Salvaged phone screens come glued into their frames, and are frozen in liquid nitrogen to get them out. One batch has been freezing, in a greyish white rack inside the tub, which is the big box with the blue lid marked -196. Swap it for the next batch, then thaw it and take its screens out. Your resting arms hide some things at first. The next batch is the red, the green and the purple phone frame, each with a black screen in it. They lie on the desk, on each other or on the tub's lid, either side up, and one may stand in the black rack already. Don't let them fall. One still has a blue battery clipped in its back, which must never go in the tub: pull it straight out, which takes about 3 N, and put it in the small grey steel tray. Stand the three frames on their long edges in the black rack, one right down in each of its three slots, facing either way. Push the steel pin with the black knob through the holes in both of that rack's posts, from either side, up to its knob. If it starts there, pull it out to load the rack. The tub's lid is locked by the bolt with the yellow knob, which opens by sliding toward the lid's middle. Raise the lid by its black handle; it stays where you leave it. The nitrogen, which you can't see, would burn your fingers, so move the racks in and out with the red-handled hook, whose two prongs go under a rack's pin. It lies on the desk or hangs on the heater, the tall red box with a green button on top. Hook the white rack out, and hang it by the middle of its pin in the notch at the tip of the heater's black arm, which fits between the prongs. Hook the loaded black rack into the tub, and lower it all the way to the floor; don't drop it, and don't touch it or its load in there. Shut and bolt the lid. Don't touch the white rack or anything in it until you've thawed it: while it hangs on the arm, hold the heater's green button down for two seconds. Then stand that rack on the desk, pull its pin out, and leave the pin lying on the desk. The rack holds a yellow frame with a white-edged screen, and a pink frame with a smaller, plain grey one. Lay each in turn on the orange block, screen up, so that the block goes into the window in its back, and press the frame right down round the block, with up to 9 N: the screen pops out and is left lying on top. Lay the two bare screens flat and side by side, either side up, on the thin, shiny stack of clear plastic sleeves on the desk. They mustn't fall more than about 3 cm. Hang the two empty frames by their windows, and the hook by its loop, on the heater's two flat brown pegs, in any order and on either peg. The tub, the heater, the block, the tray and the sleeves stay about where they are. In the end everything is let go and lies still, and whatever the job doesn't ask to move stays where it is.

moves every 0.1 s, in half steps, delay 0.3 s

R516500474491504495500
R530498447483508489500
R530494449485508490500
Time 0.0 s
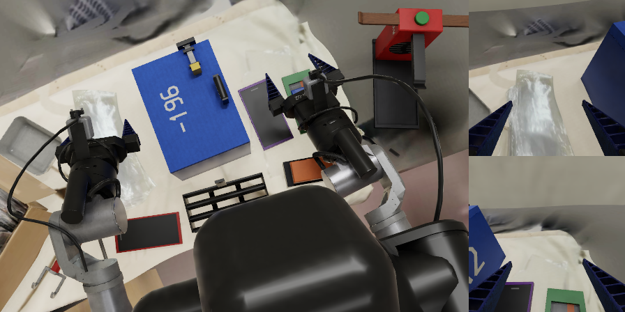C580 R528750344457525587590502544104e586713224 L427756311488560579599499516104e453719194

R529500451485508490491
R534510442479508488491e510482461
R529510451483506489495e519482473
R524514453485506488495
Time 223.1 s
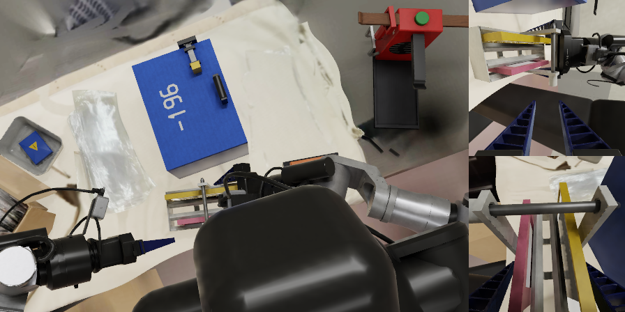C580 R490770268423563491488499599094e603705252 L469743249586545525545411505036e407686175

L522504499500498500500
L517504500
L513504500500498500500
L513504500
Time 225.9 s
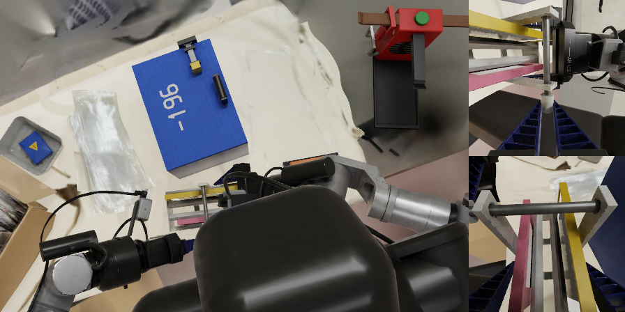C580 R490770268423563491488499599094e603705252 L489750250584545528546411505018e414693173

L508500443
L507500447
L506498455
L505496463
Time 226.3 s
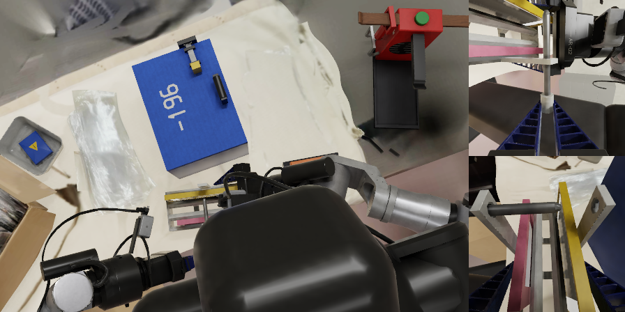C580 R490770268423563491488499599094e603705252 L490750241584546528547412505018e416689166

L503496480e513492481
L503496486e514496486
L504498484
L504500482
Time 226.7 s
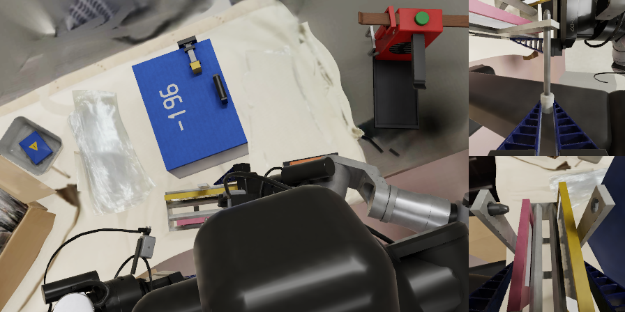C580 R490770268423563491488499599094e603705252 L491750232584546528547412505018e418684160

L503500486
L502500488
L500500487
L500498487
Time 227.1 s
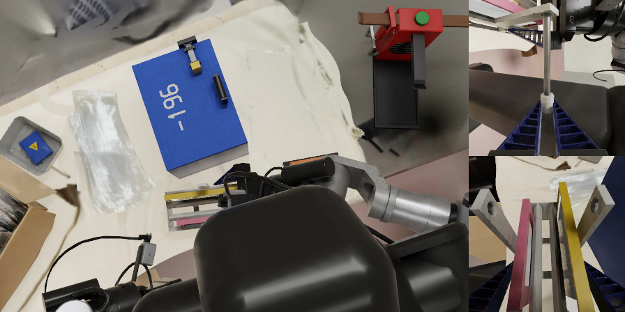C580 R490770268423563491488499599094e603705252 L491750229584546528546411505018e419682157

L502498490
L501496496
hold
hold
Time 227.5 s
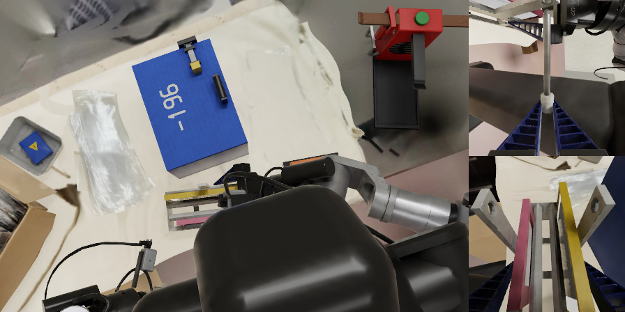C580 R490770268423563491488499599094e603705252 L491750226584546528547412505018e420681156

hold
hold
hold
hold
hold
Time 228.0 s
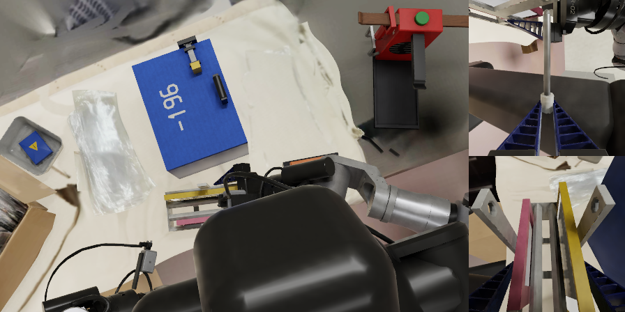C580 R490770268423563491488499599094e603705252 L491750226584546528546412505018e420680155

R500500500500500500506 L474516495496498511490
R500500500500500500506 L449532488494496523490
L446538484495498526490
L445536486495498524490
L439538486494498528490
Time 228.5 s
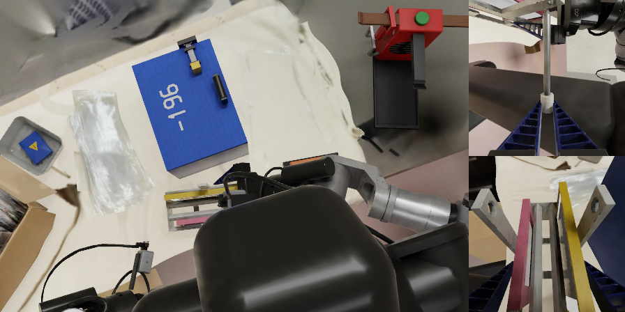C580 R490770268423563491488499599098e603705252 L488752225582550529550414508018e419679155

L445536488495498526490
R524480505 L450530490495498524490
R547462507 L446530491495496526490
R559458509 L443530492495498526490
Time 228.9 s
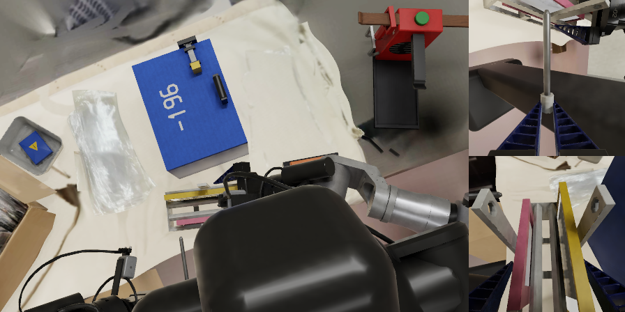C580 R490770268423563491488499599099e604704252 L476759223570565528565425512018e417673154

R533474504 L465518496497500514490
R527474508496504499500 L460520500497498518490e506500496
R534464511492506499500 L441528499495496526490e507502494
R536468513494506498500 L445524499495498524490
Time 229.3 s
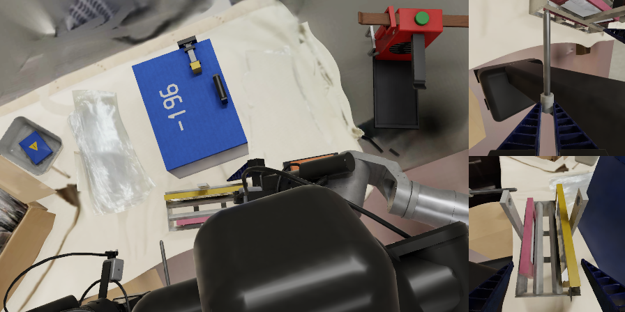C580 R498764269423563491488499599099e611698253 L466765221558577527576437517018e415670154

R520474514489510496500 L443522504495498526490
R513474516481516495500 L435522508494496528490
R508478518485512494500 L445516511495498524490
R506480519485512494500 L443514515495498524490
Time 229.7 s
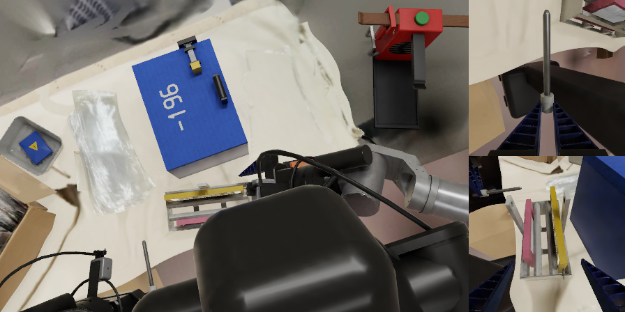C580 R504758270423563491492505600099e616692254 L456770221544586525584450521018e416670154

R504478523481516493500 L435512525496498528490
R505480521485514494500 L442508525497498525490
R505480521487514495500 L445504529495498524490
R506480519481516493500 L435504531494496528490
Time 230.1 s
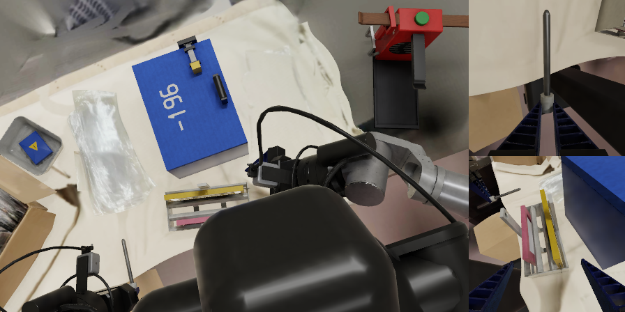C580 R505753273425565490504520598099e616691256 L443773222527594521591468525018e416673155

R504480518482514496500 L440502535497498525490
R506478524482516496500 L441506533495498524490
R509476527477520492500 L432510533494496528490
R505482521485512494500 L454506526497498518490
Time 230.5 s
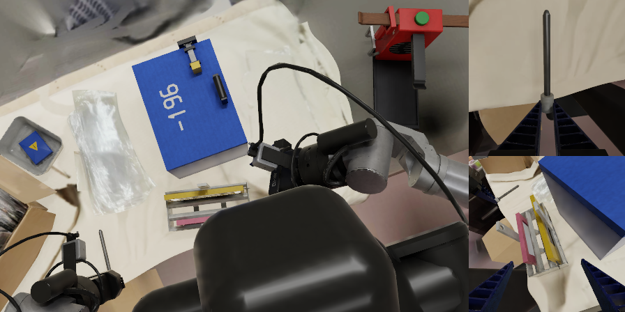C580 R506749277426567489516532593099e616690259 L431774228510598518595485528018e415679159

R507482522485514494500 L482514513499500508490
R511478523477522494500 L490524505
R513474528476522495500 L493528502
R516476525474522495500 L493528502
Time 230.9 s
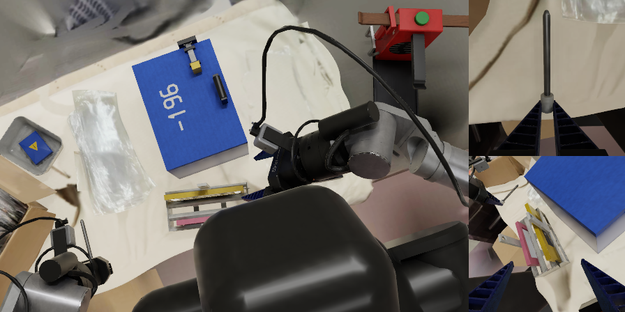C580 R507745280428568488528544585099e615689263 L422776233496599515595499530018e414684164

R519476524474524497500e504494500 L496516500
R517476523475524497500e507494494 L495506502
R519480518475526499500 L494500504
R521480518477526500500 L494500504
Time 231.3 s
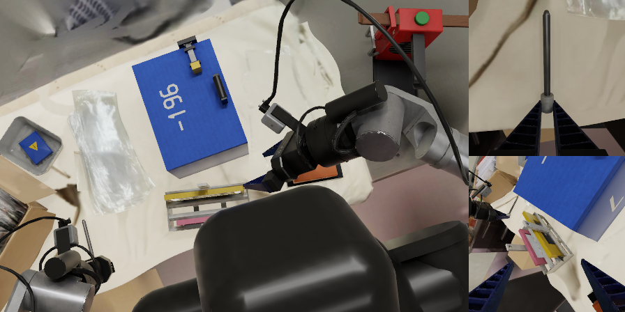C580 R510739284428568487542559569099e616686265 L421781233496599514595500530018e415687165

R525482518474526501500 L495500502
R525480518476526502500 L495500502
R528482517476528502500 L495500502
R527482512475526504500 L495500502
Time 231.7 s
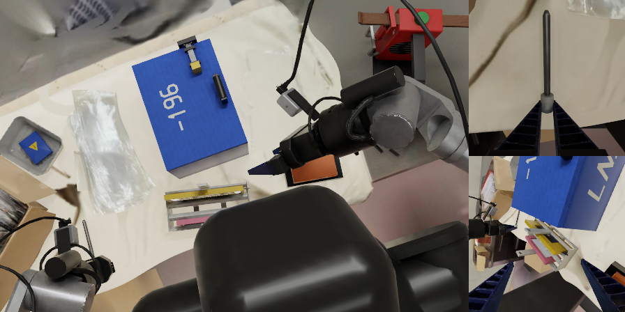C580 R513735288426566487553570548099e618684263 L421781233496599514595500530018e415687166

R529484513475526504500 L495500502
R529484513475528504500 L497500503
R532486512476530506500
R533486510476530506500
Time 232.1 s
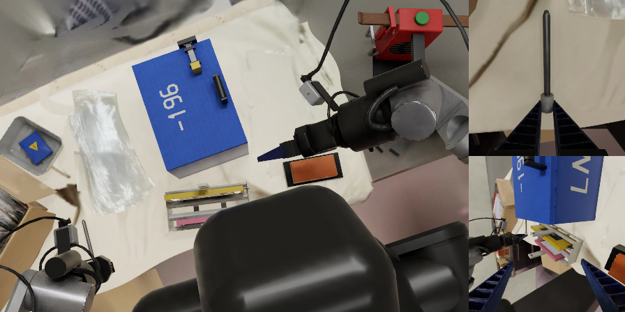C580 R518730290422561489558578523099e622681258 L421781233495599514595500530018e415687166

R533488510479526505500
R527490508483522505500
R523492506486518503500
R511496504493510502500
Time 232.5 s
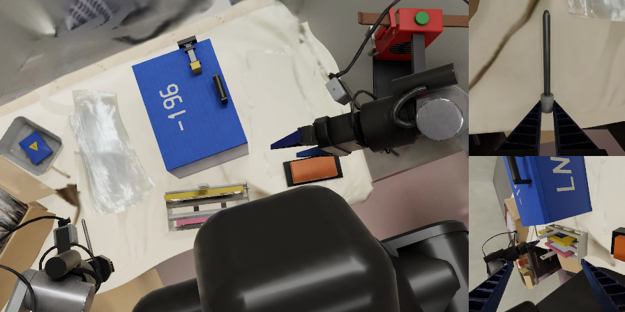C580 R524727292418556495556582497099e625678251 L421781233495599515595500530018e415687166

R509496503493508502500
R511494504492510504500
R514496503492512504500e500504477
R514496503492512504500
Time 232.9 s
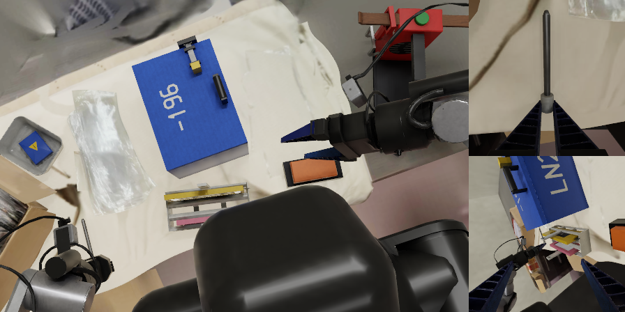C580 R528725292416554499554583484099e627677246 L421781233495599515595501530018e415687166

R512496502492510504500
R510496502493508502500
R506498502496504500500
hold
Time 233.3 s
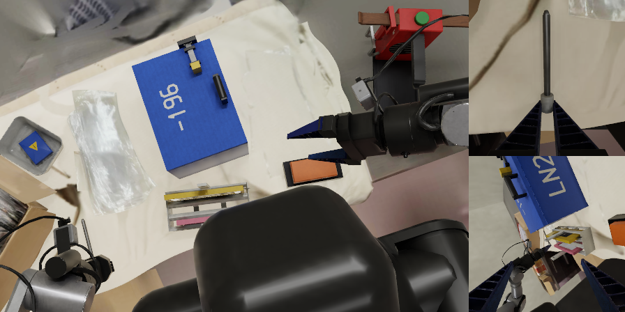C580 R530724293415552503550583476099e627677242 L421781233495599515595501530018e415687166

hold
hold
L500500500500500500517
L500500500500500500517
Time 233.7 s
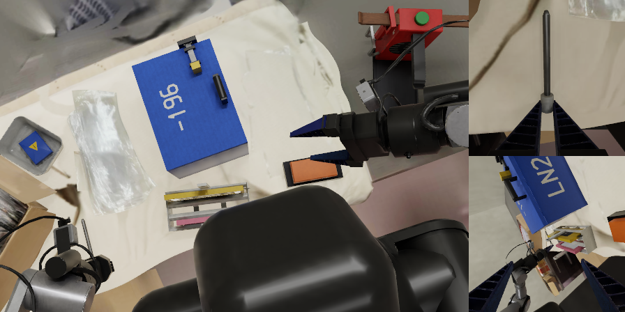C580 R531724293414552504549583472099e627677241 L421781233495599515595501530018e415687166

L500500500500500500514
hold
hold
hold
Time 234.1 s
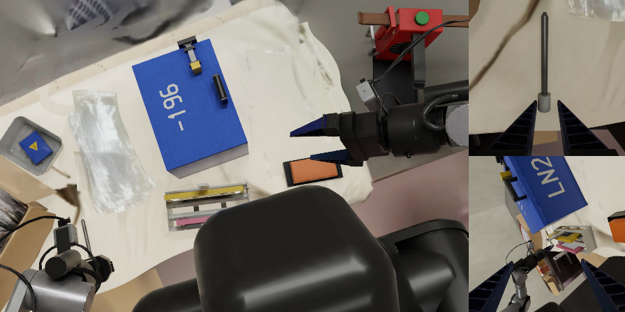C580 R531724293414552504549583472099e627677241 L421781233495599515595501530033e415687166

hold
L502466505502504501500
L505430510503510499500
L516440527504522495500
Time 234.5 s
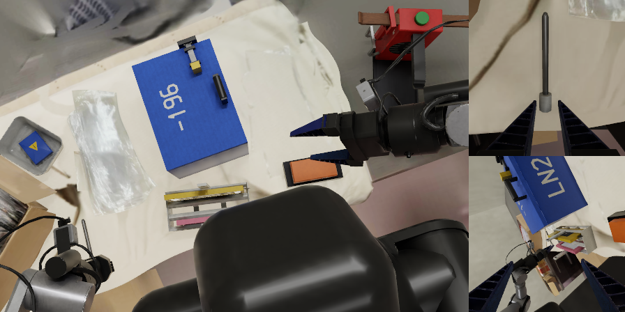C580 R531724293414552504549583472099e628677241 L421781233495599515595501530034e414687166

L522468538506534496500
L526482544507538494500
L528484545507536492500
L524484545507536494500
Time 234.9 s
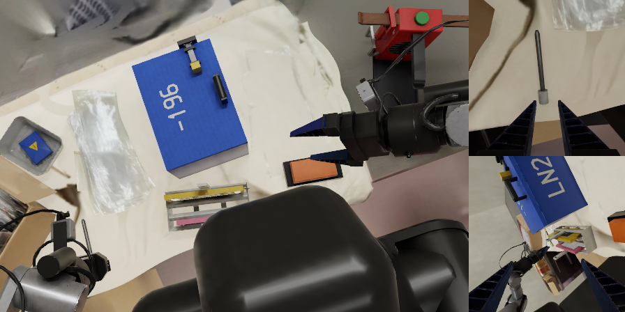C580 R531724293414552504549583472099e628677241 L422771237497598517598500518034e410682167

L525484543507538494500
L526484544507538492500
L528484540507536494500
L529484536507536494495
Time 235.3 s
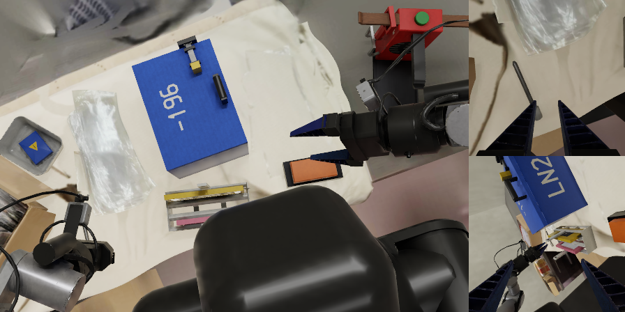C580 R531724293414552504549583472099e628677241 L426768246506597522599496490034e405681174

L534484534507538494495
L535484532507536494500
L538482529507536492500
L539482527507538494500
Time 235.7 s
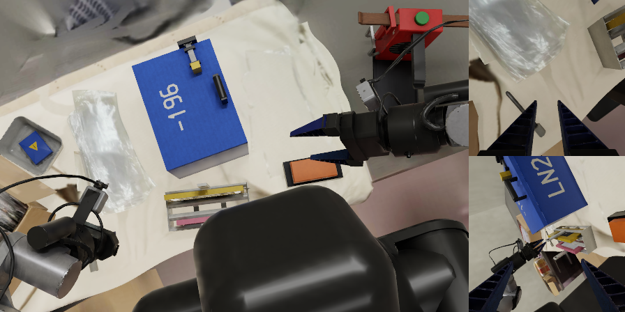C580 R531724293414552504549583472099e628677241 L432765255516596524592494462031e401680181

L540484525507538494500
L543484522507536494500
L544484520507536494500
L546482519505538493500
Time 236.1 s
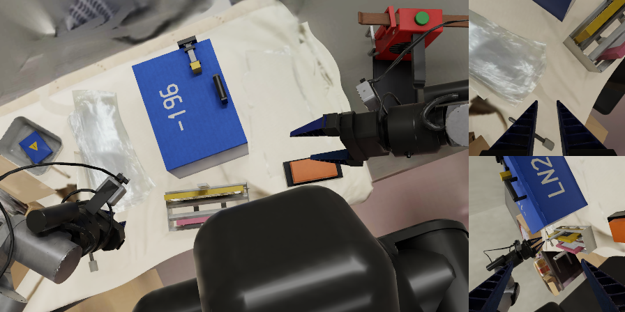C580 R531724293414552504549583472099e628677241 L439761261526594523578494437030e399681188

L544484520505536493500
L546484519507536494495e506520536
L549484516507538494495
L548482514505534493500
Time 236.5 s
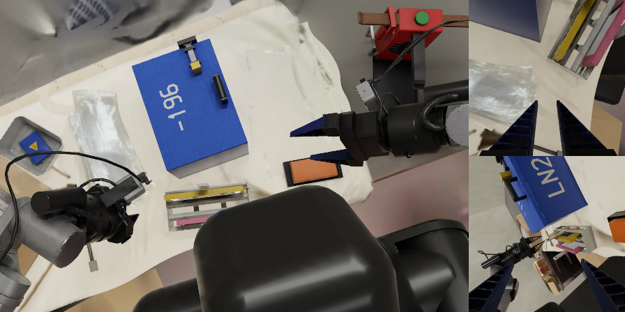C580 R531724293414552504549583472099e628677241 L448758266535592519557495418030e398682195

L538484512505528493500
L531488507504524495500
L518494503501512496500
L516494502500510496500
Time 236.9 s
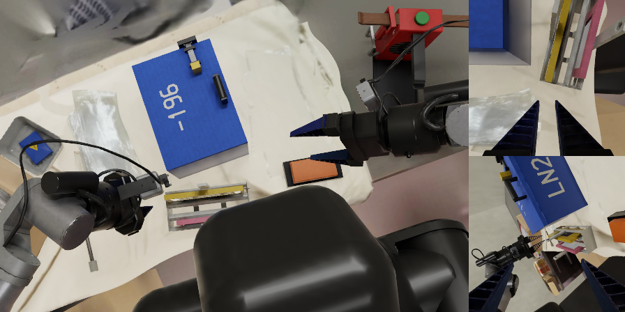C580 R531724293414552504549583472099e628677241 L456755269542590513533498406025e399686203

L518494503500512496500
L520494503501512498500
L517494500501510498500
L515494499501510496500
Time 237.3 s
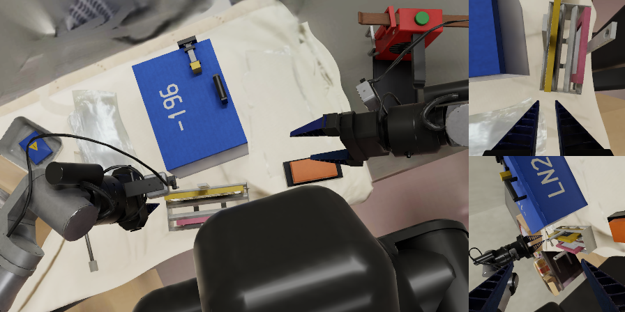C580 R531724293414552504549583472099e628677241 L460754271545589510523499403025e400687207

L515494499501510496500
L517494500499508497500
L513496500499506497500
L507498498
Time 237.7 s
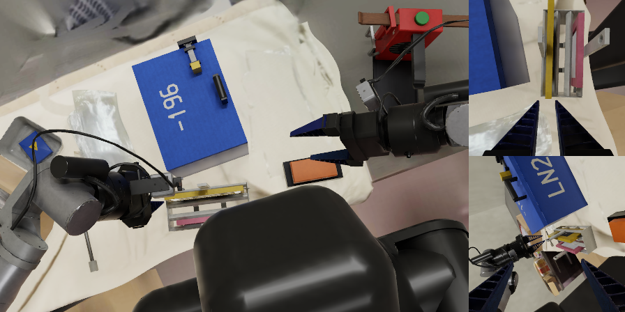C580 R531724293414552504549583472099e628677241 L463753271546588508515501401025e401687209

L506498496e495490502
L506498496e495490502
L503498497
L503498497
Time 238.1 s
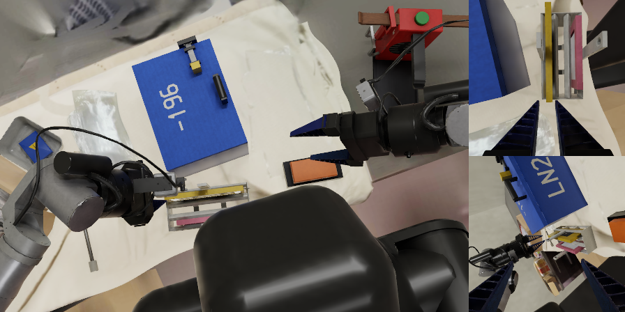C580 R531724293414552504549583472099e628677241 L464753272547588507512501401025e401688211

L503496497
L505496498
L505498498
L505498498
L505498498
L505498498
L503498497
L503498497
L503498497
L503498497
L510516497
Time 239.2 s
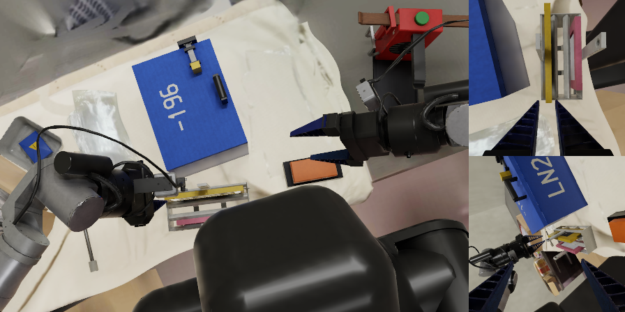C580 R531724293414552504549583472099e628677241 L464752272547588506512501401025e401687212

L516530497497500501500
L512532496
L511524500
L508522501
L508518501
L504510501e496494505
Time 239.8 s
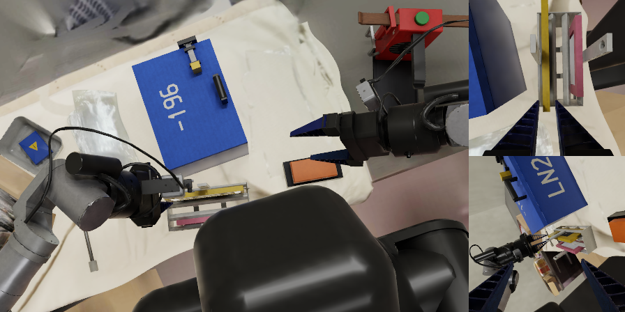C580 R531724293414552504549583472099e628677241 L467757271547588505512500401025e402689212

L502510501e494492504
L502510501
L507510498
L506510502
